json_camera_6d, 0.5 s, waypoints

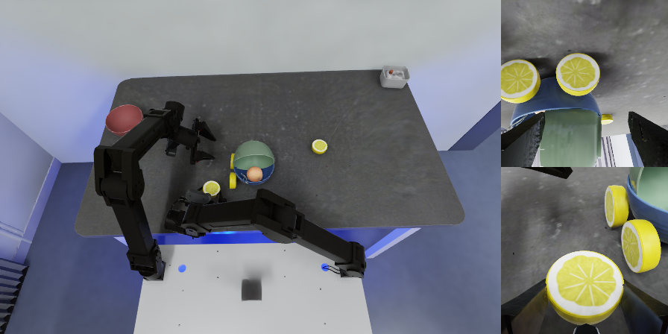R -138 84 958, 13 -53 84, 97 23 -1, 57. L -134 -66 975, 69 29 67, 0 -92 40, 69. Camera 920, -2 -51 -86
{"right": {"position": [-0.138, 0.084, 0.958], "rotation": [0.185, -0.819, -0.543, 0.974, 0.226, -0.010], "gripper": 0.057}, "left": {"position": [-0.134, -0.066, 0.975], "rotation": [-0.727, 0.272, 0.630, 0.003, -0.917, 0.400], "gripper": 0.069}}

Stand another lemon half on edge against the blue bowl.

{"right": {"position": [-0.030, 0.127, 0.909], "rotation": [0.630, -0.733, -0.259, 0.768, 0.636, 0.069], "gripper": 0.046}, "left": {"position": [-0.149, -0.071, 0.951], "rotation": [-0.727, 0.279, 0.627, 0.015, -0.907, 0.420], "gripper": 0.069}}
